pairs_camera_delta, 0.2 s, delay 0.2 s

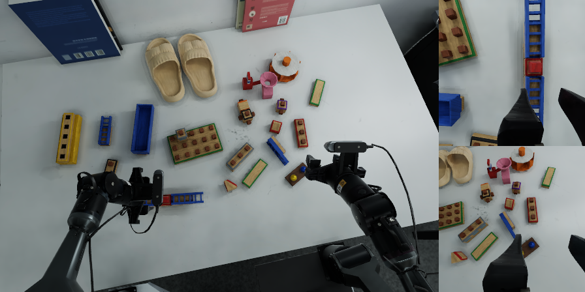R 265 34 774, -10 -40 91, 99 -1 11, 65. L -194 146 839, 26 27 93, 1 96 -29, 47. Camera 930, 0 -29 -96

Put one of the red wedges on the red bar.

R: position x=-28 y=-49 z=+33 rotation rx=-11.1 ry=+0.9 rz=+5.3 grip=-11 | L: position x=+0 y=+0 z=+0 grip=+1
